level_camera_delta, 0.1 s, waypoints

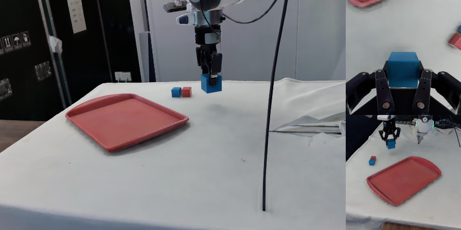R 85 296 980, -2 100 0, -29 -1 96, 51. Camera 382, -4 38 93, 100 10 0

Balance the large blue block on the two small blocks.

R448482569500537498460
